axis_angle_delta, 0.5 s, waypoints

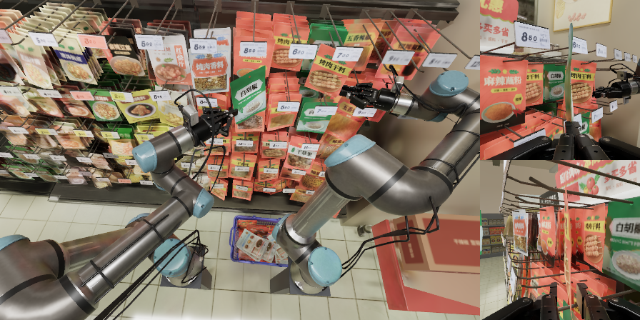R 577 -330 1342, 41 90 -13, 91 -42 -4, 26. L 393 75 1389, 67 -73 -10, -73 -68 5, 1. Camera -129 43 1941, 53 1 -85, 5 -100 2

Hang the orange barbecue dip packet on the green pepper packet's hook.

right position: -2.9 -1.1 0.0; rotation: 0.02 0.01 -1.00 3.0; gripper: 2.6
left position: 1.2 -3.9 -0.5; rotation: -0.36 0.64 -0.68 7.7; gripper: 0.0
